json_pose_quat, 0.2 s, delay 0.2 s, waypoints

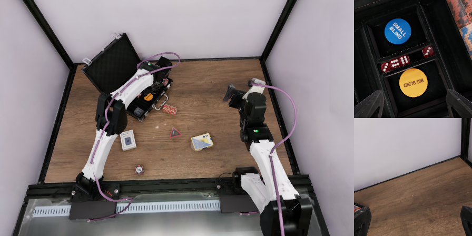R 331 -310 261, 97 -7 -25, -14 -95 -29, 89. L 486 90 91, 42 32 -85, 59 -81 -2, 62. Camera -162 -44 923, 49 -1 -87, -4 -100 -1
{"right": {"position": [0.331, -0.310, 0.261], "rotation": [0.072, -0.778, 0.146, -0.607], "gripper": 0.089}, "left": {"position": [0.486, 0.090, 0.091], "rotation": [0.092, -0.915, -0.295, -0.258], "gripper": 0.062}}

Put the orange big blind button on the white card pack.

{"left": {"position": [0.489, 0.089, 0.088], "rotation": [0.094, -0.914, -0.293, -0.265], "gripper": 0.061}}
